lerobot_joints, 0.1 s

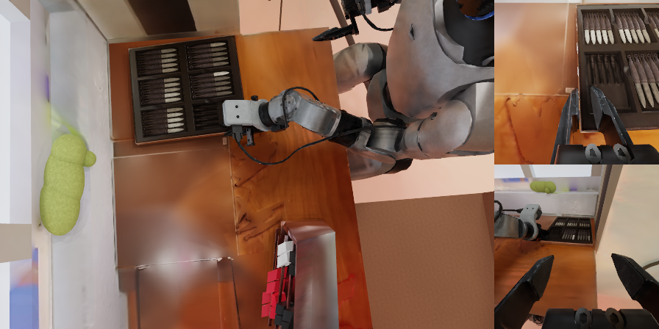R joints 56 -12 12 -44 3 -4 6, 160 -144 129, 94 14 -30, 14 -99 1, 82. L joints -23 -3 -19 3 -23 48 38, 347 38 20, 75 1 -66, 2 -100 0, 15. Camera 323 249 841, -1 -16 -99, -100 9 0
{"right_j1.pos": 56.3, "right_j2.pos": -12.1, "right_j3.pos": 12.1, "right_j4.pos": -44.3, "right_j5.pos": 3.0, "right_j6.pos": -3.8, "right_j7.pos": 6.0, "right_grip.pos": 100, "left_j1.pos": -22.8, "left_j2.pos": -2.7, "left_j3.pos": -18.6, "left_j4.pos": 2.5, "left_j5.pos": -23.3, "left_j6.pos": 47.5, "left_j7.pos": 37.7, "left_grip.pos": 18}

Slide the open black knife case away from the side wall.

{"right_j1.pos": 56.3, "right_j2.pos": -12.1, "right_j3.pos": 12.1, "right_j4.pos": -44.3, "right_j5.pos": 3.0, "right_j6.pos": -3.8, "right_j7.pos": 6.0, "right_grip.pos": 100, "left_j1.pos": -24.0, "left_j2.pos": 2.0, "left_j3.pos": -15.6, "left_j4.pos": 2.3, "left_j5.pos": -25.0, "left_j6.pos": 48.7, "left_j7.pos": 34.0, "left_grip.pos": 0}
